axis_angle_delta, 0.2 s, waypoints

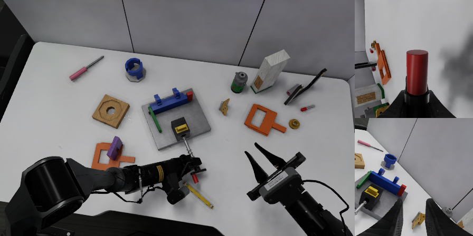R 292 -193 267, 74 65 -20, 66 -63 40, 21. L 295 -69 51, 44 -74 -51, -27 43 -86, 18. Camera 101 -46 870, 38 6 -92, 16 -99 0

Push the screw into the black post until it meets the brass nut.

right gripper: 2.1
left position: 0.2 -0.2 0.4; rotation: -0.86 -0.47 -0.20 0.8; gripper: 0.0
